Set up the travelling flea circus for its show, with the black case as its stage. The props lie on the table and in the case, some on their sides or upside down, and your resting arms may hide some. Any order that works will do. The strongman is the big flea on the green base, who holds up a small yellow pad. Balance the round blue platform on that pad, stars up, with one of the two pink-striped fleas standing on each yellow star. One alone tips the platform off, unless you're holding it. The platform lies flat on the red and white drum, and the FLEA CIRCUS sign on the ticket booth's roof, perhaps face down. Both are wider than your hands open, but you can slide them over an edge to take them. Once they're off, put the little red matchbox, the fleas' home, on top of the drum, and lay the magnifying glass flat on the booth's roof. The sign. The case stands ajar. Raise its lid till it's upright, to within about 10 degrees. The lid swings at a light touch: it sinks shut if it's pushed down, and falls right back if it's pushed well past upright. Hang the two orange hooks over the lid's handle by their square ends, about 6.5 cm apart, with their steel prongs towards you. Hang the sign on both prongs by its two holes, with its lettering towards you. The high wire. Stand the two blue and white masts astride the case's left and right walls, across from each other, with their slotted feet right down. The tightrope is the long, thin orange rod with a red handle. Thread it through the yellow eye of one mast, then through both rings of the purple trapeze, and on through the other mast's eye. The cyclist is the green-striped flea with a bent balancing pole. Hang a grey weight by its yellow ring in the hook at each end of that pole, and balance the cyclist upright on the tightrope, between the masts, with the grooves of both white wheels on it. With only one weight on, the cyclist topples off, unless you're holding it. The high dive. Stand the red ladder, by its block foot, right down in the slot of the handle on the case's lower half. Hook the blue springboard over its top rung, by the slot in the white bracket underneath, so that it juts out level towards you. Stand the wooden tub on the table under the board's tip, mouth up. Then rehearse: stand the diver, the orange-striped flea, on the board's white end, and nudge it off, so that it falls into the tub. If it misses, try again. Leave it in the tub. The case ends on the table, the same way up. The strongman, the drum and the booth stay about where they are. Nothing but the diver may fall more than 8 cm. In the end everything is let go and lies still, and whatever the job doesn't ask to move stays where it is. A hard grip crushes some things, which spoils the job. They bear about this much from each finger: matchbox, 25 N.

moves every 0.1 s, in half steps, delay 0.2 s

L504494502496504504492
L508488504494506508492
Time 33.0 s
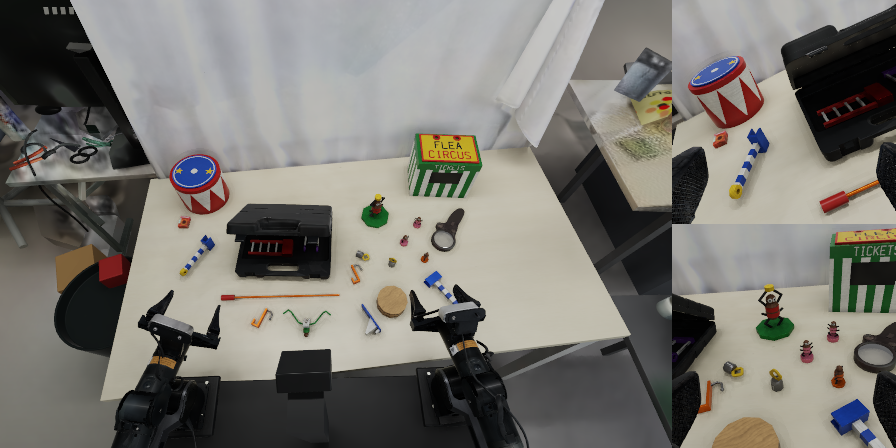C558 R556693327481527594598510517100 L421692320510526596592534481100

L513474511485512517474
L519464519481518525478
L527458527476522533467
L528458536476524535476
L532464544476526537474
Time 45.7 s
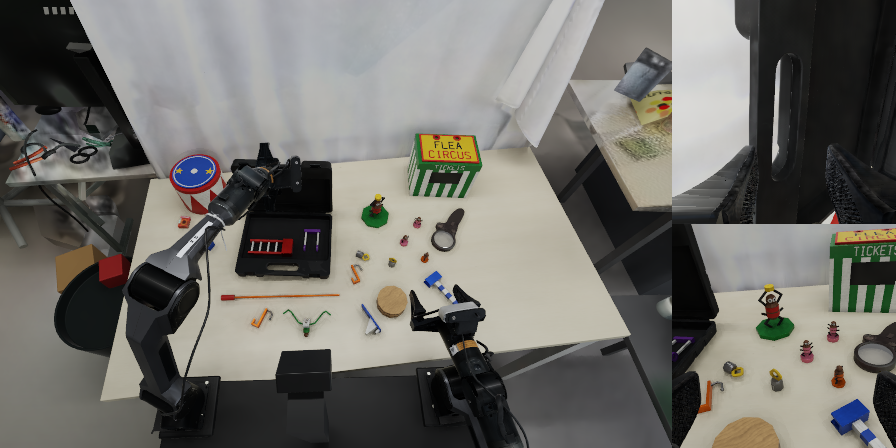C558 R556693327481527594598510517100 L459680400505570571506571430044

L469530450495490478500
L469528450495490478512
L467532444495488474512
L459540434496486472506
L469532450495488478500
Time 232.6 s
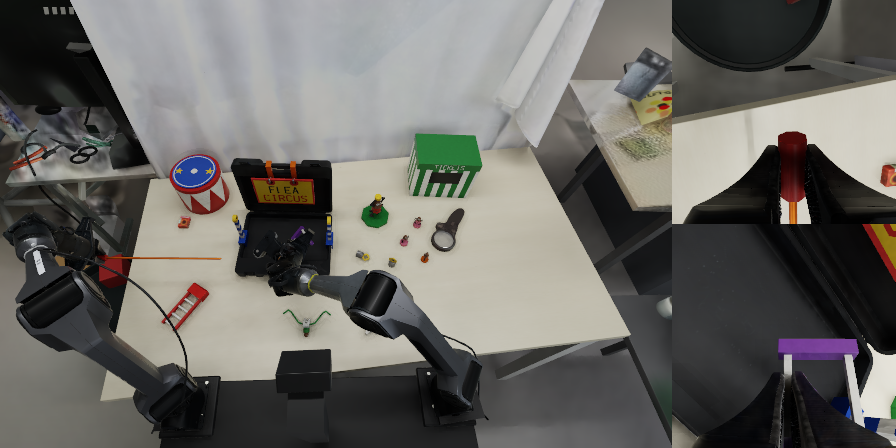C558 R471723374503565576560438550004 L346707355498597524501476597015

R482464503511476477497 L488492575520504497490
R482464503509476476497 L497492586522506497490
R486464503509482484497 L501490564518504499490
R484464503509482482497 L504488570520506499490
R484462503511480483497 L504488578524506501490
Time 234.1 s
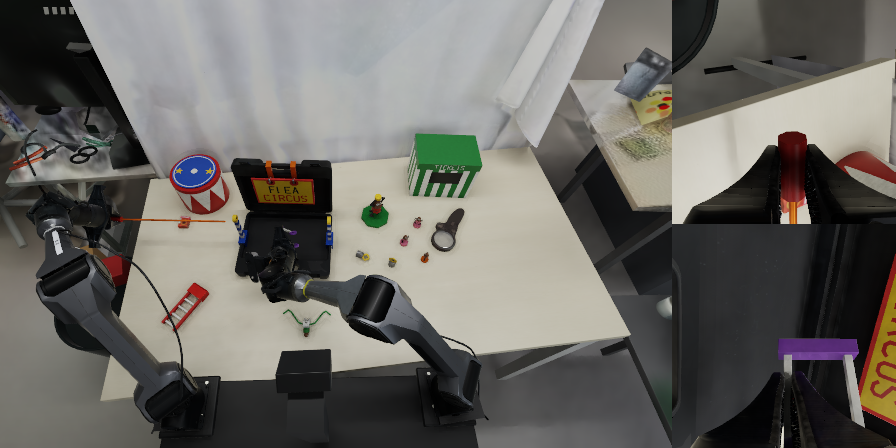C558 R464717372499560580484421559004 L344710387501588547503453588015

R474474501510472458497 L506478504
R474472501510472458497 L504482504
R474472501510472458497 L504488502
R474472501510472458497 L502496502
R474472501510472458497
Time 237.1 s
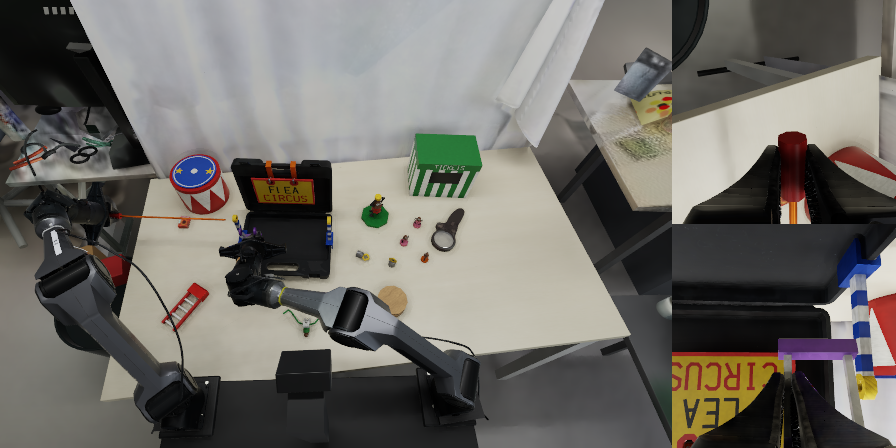C558 R446707371494550586400499493004 L344707388501587550504450587015

hold
L502500498
L504502498
L506502500
L510502501
L514504499500498498490
L516504497
L518500497
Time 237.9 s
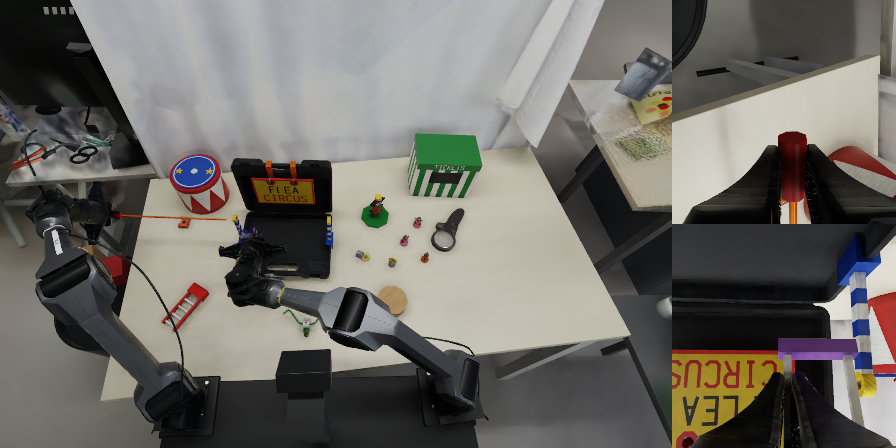C558 R446707371493550587400500493004 L345707388501587550504450587015

L516494497
L512492499
L510492499
L506494496
L504494496
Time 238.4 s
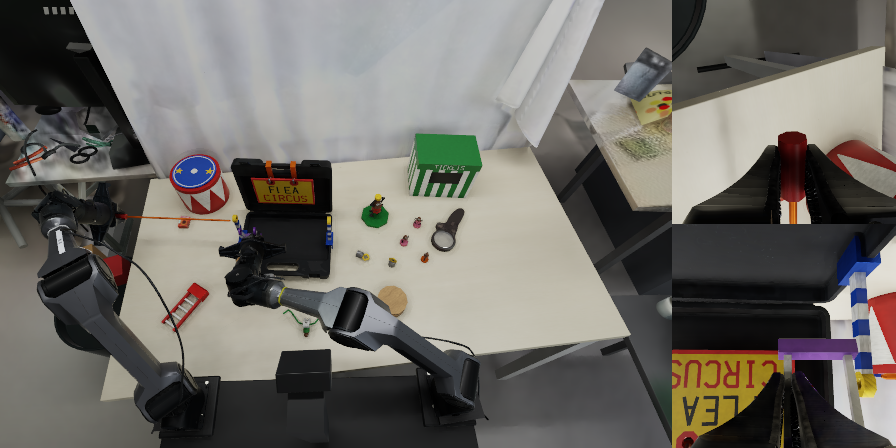C558 R446707371493550587400500493004 L348708388501587550504450587015

L502494496
L502494496
L502494496
L502494498
hold
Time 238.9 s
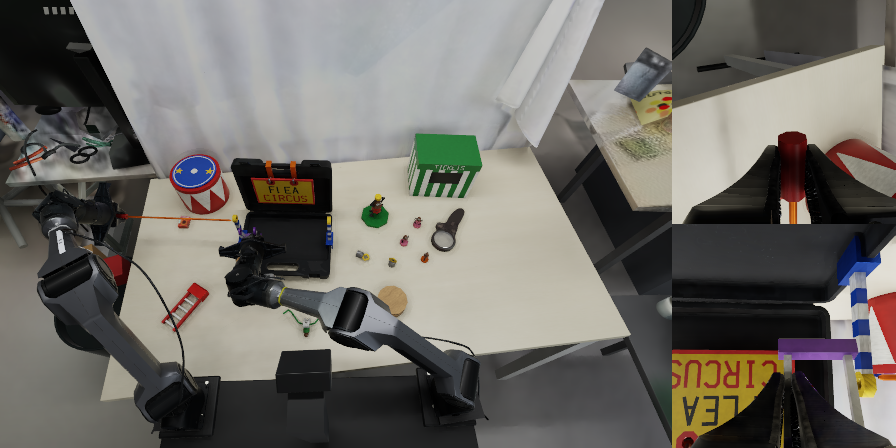C558 R446707371493550587400500493004 L348708388501587550504450587015

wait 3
R502502502
R502502506
R503506510 L502500500
R503508514500502500497 L504500500
R503510516 L504500500
R503512518498504500497 L504500500
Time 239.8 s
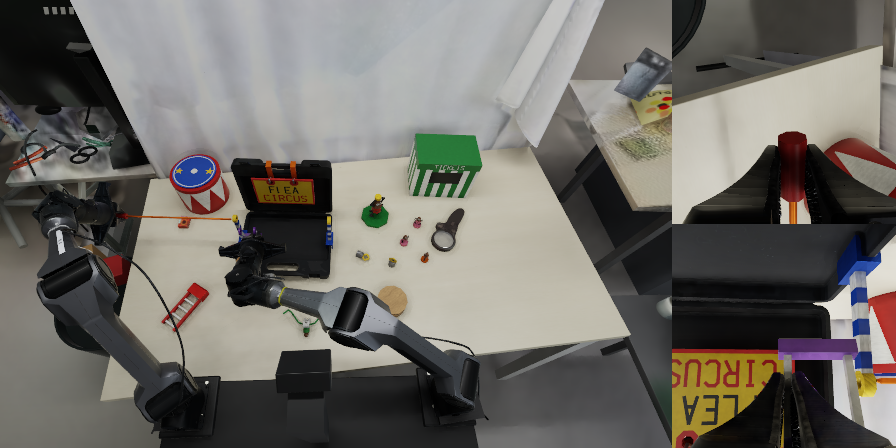C558 R446706372494549587400500493004 L348707388501587550503450587015

R503514518 L504498500
R503514518
R505516516498504500497 L504500500
R505518518498506500497 L504500500
R505518516496506502497 L504500500
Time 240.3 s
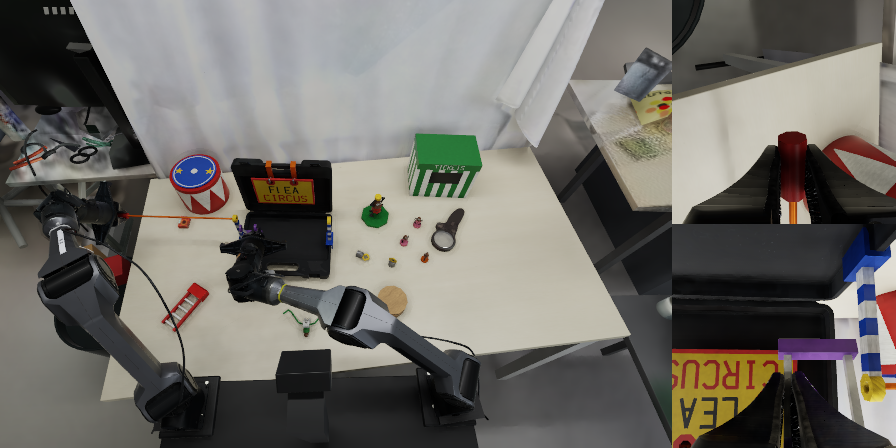C558 R446707375494549587400500494004 L349707388501587550503450587015

R507518516496506500497 L504500500
R511518517496506500497 L504500498
R511518517496506500497 L504502498
R509518517496506500497 L506502498
R509518519496508500497 L508500498
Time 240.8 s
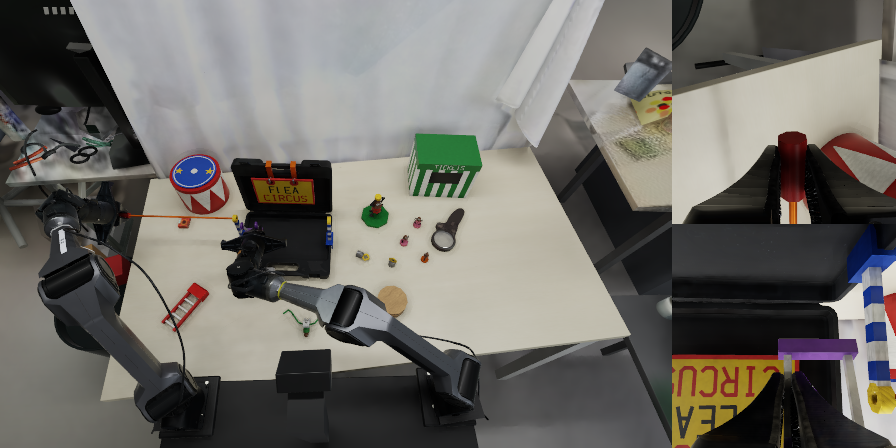C558 R446709378496549587400500495004 L351707388501587550503450587015

R509518517496508500497 L508500500
R511518517496506500497 L510500501
R511518517496506500497 L510502501
R509518515496506500497 L508502498
R507518516496506502497 L508500498
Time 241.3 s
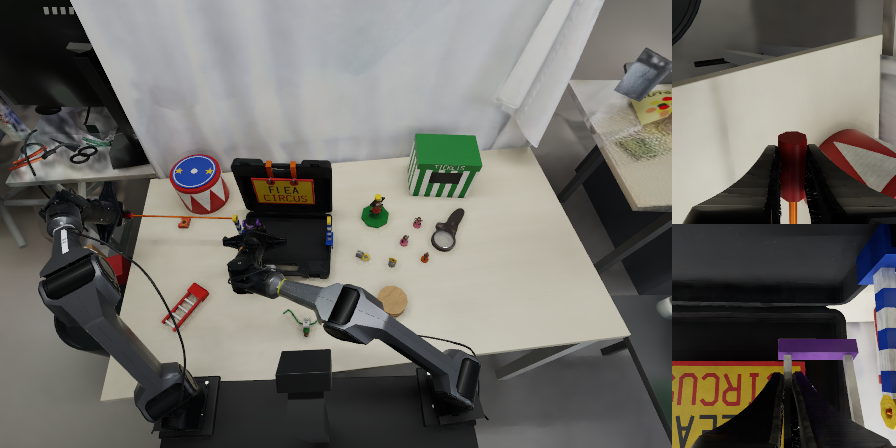C558 R446711380498550587400500497004 L353707388501587550503450586015

R509518517496506500497 L508500498
R509518515496506500497 L508500498
R511518517496506500497 L506500498
R509518517496506500497 L504502498
R509516515496506500497
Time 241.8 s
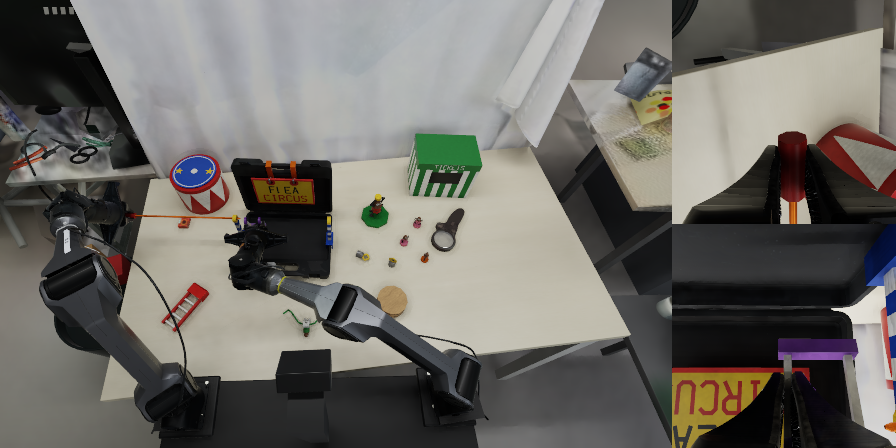C558 R447712383499550587400500499004 L355707388501586550503450586015

R509516513496506500497
R509516511496506500497
R508514508498506502497
R508512504
R508512502
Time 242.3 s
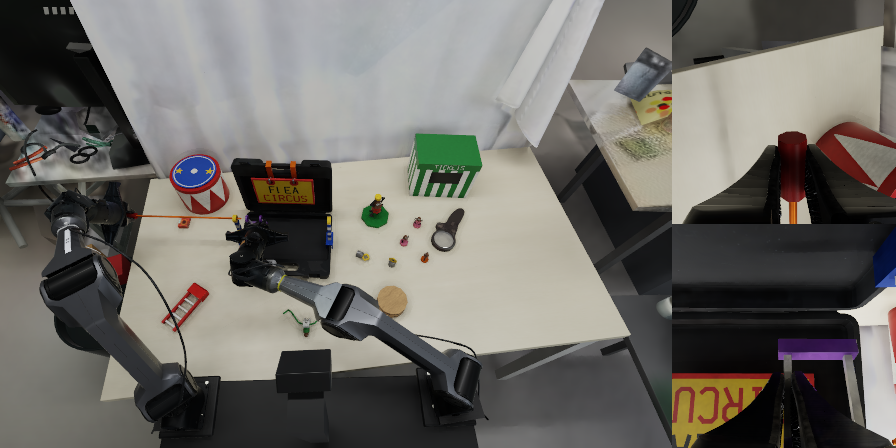C558 R447714386501550587400500501004 L355707388501586550503450586015

R506510502
R506510502
R506508502
R504506502
hold
hold
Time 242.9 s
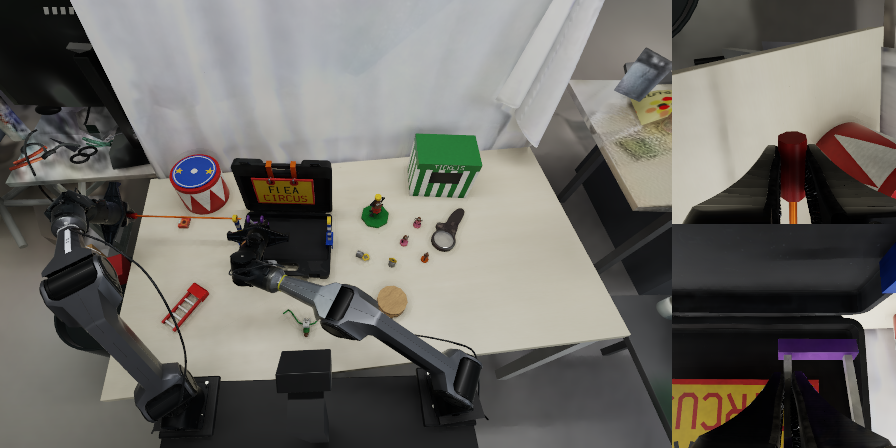C558 R448715386502551586400500502004 L355707388501587550503450586015

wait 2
R500500500 L502500500
R500502500 L504500500
L508500500
R502504500502500498497 L512500501
L514500501
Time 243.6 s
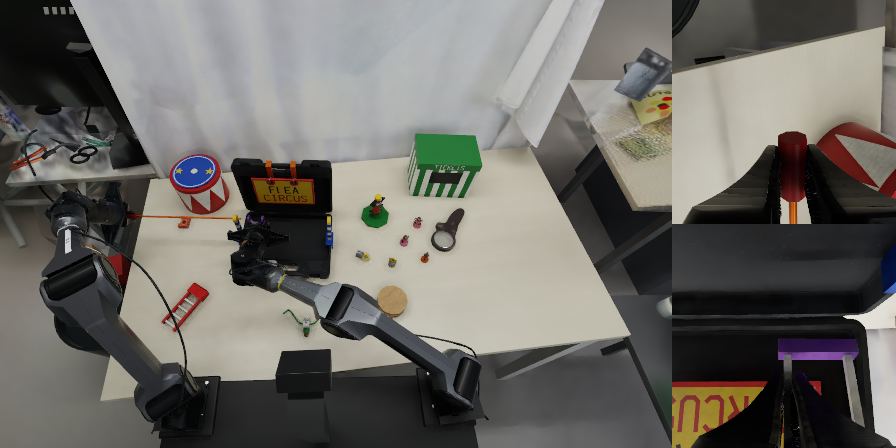C558 R448715386502551586400499503004 L355707388501587550503450587015

L514500501
L514500501
L514500501
L514500501
L514500501
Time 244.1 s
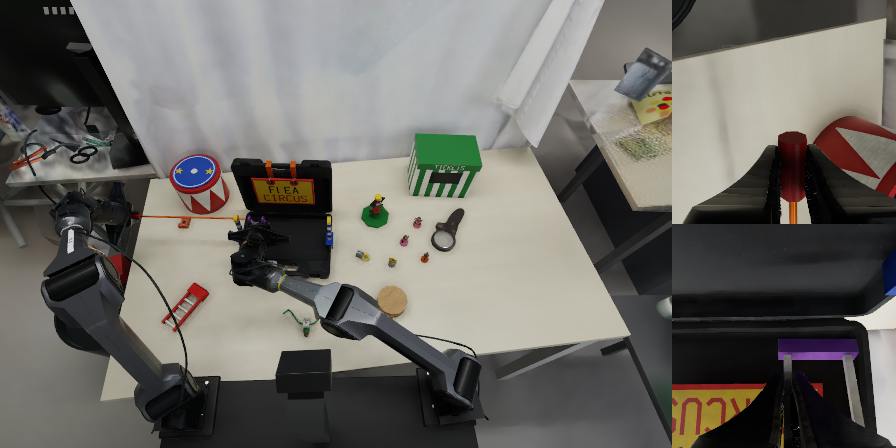C558 R448716386503551586400499504004 L358707387501587550503450587015

L514500501
L516500501
L516500501
L516502501
L516504501
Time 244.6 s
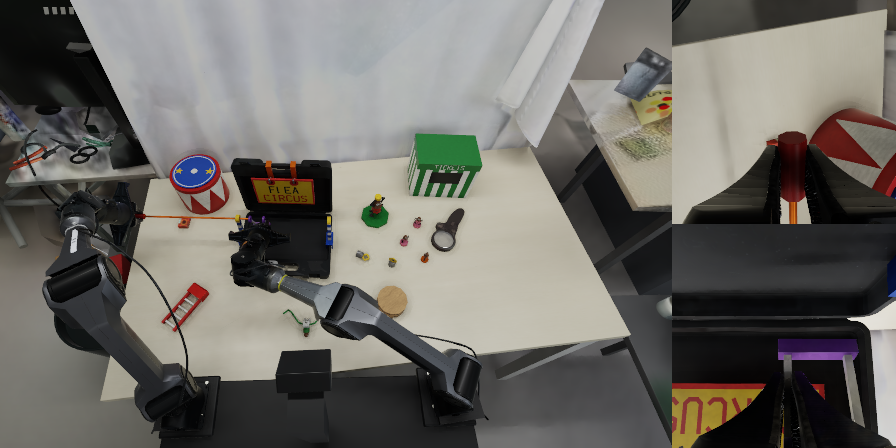C558 R449716386503550586400500504004 L361707387501587550503450587015

L518504501
L522506501
L522506501
L520504501
L520504501
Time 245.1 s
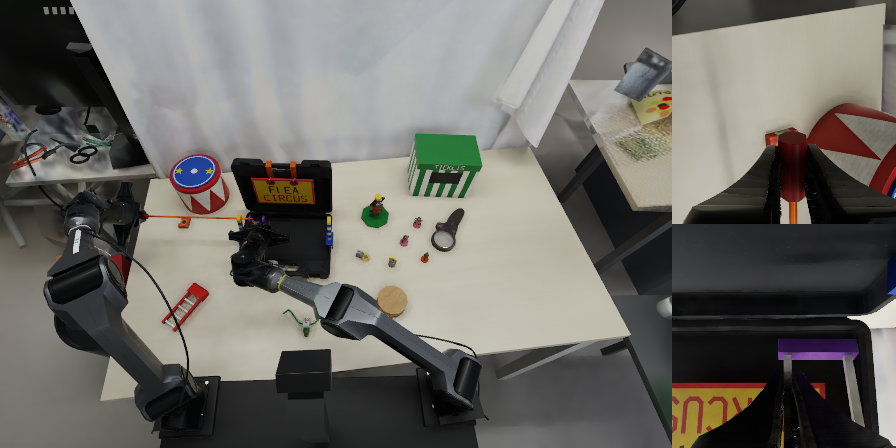C558 R449716387503550587400500504004 L364707387500586550503450586015

L520504501
L520504501
L518504501
L518506501
L520506501
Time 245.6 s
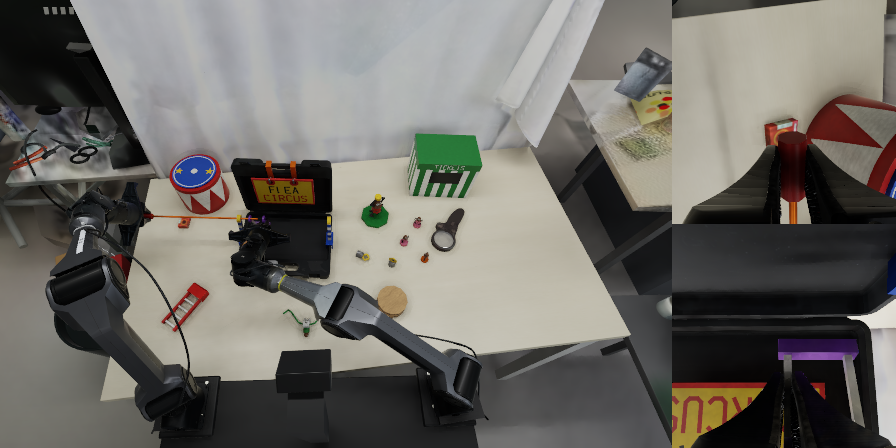C558 R449716387503550587400500504004 L367707387500586550503450586015

L520506501
L520506501
L520504499
L520504499
L522504499
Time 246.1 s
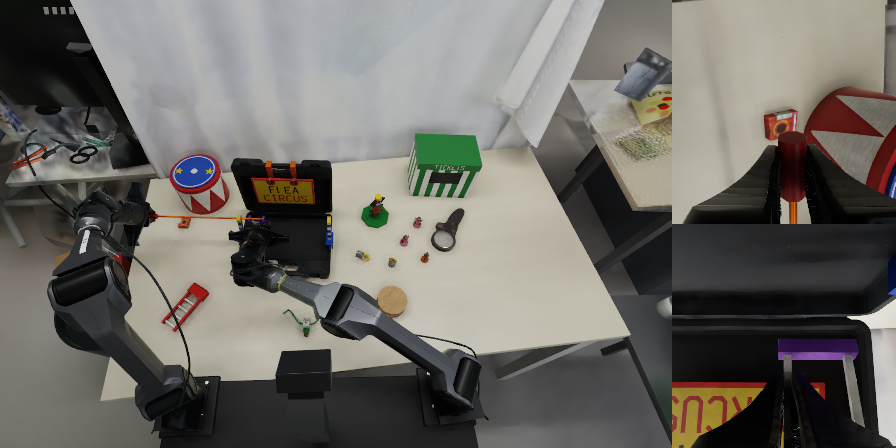C558 R449715387503550587400500504004 L370707387500586550503450586015

L518504501
L518506501
L518504501
L520506499
L522506499
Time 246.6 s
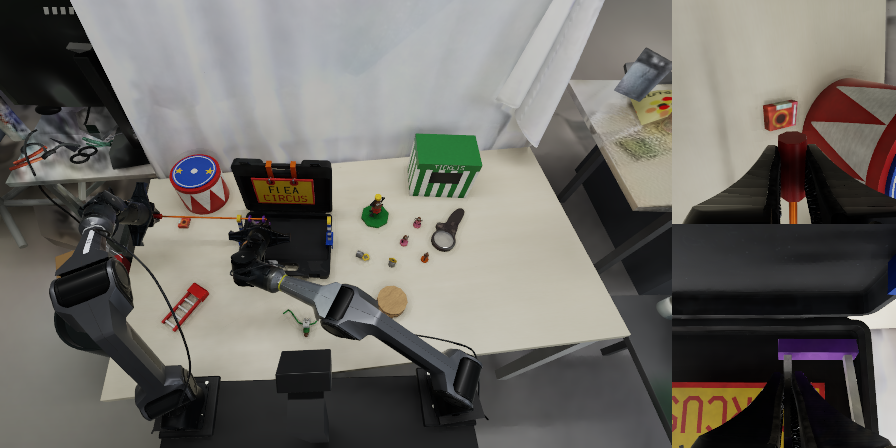C558 R449715387503550587400500504004 L373707387500586550503450586015

L522504499
L520504501
L520504501
L520504499
L520504499
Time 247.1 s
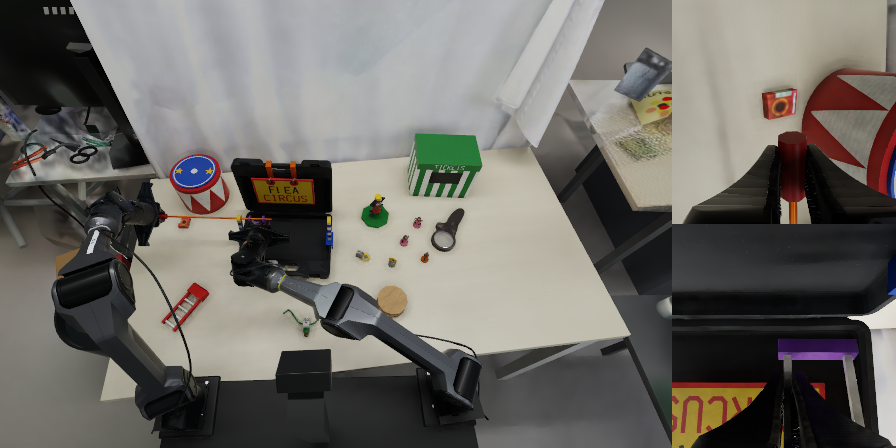C558 R449716387503550587400500504004 L377707387500586550503450586015

L520504499498500498490
L520504499
L518504499
L520504499
L520504499
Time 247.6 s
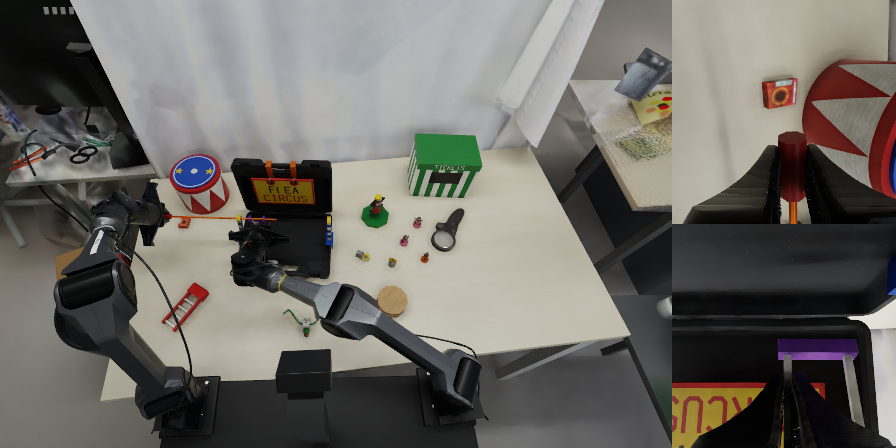C558 R449716387503550586400500504004 L380707387500587550503450587015

L520504499
L520504499
L520504499
L518504499
L518504499
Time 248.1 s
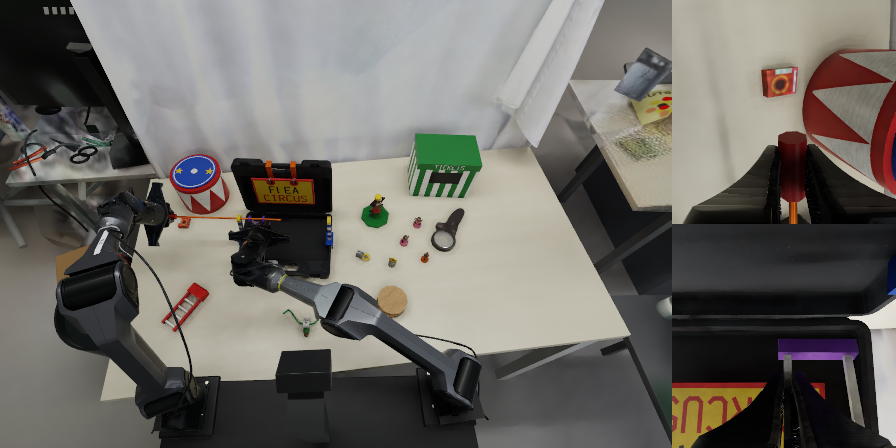C558 R449716387503550586400500504004 L383707387500587550503450587015

L520504499
L520504499
L518504499
L516504499
L510504501
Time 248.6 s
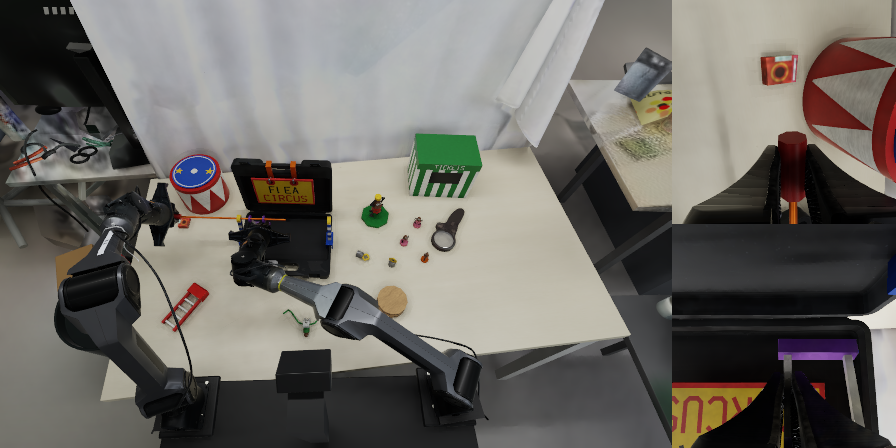C558 R449715387503550586400500504004 L387707387500587550503450587015

L508504500
L504504500
L504504500
L504504500
L502504500
L502504498
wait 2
R500500500500500500514
R500500500500500500506
hold
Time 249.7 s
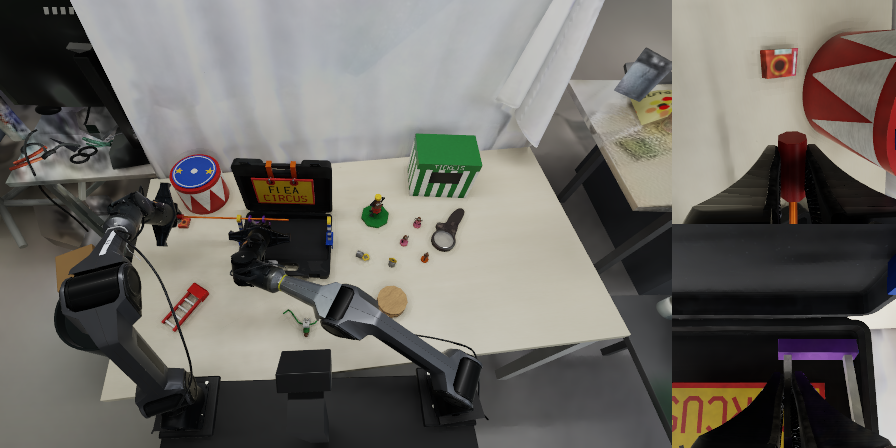C558 R449715387503550586400500504005 L388707387500587550503450587015

hold
hold
hold
hold
R500500500500500500507
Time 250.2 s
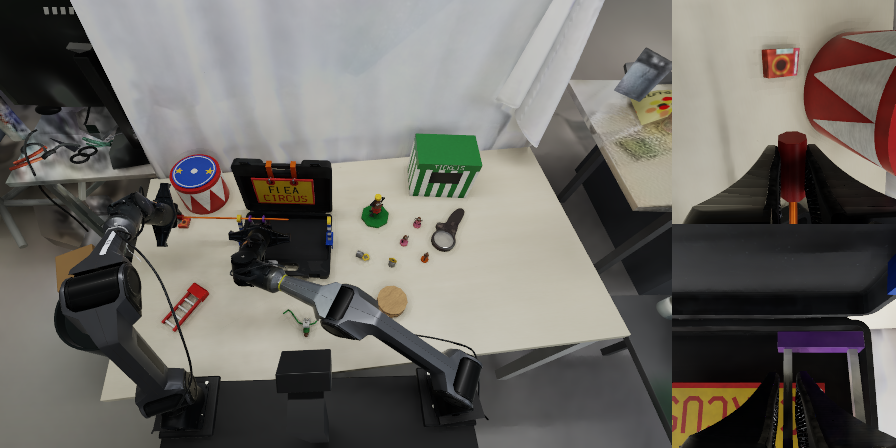C558 R449715387503550586400500504009 L388707387500587550503450587015

R500500500500500500507
hold
hold
hold
hold
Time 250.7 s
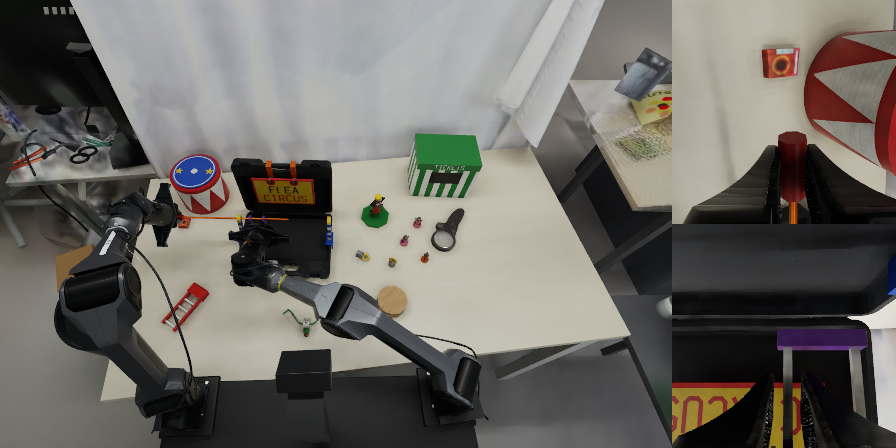C558 R449715387503550586400500504015 L388707387500587550503450587015

R498498496
R498496494
R499490480
R500482468
R493476452498500508500 L506500500
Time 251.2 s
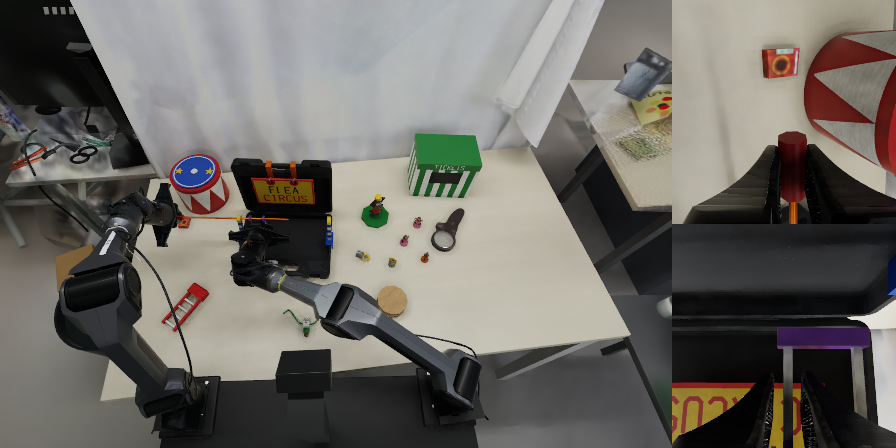C558 R449716386503550586400500504015 L388707387500587550503450587015

R485472443495500514500 L512500501
R475488449487500523505 L526500499
R466508454478500533505 L538500500500500498490
R464524460472500541506 L544500500
R462530464470502542500 L546498498
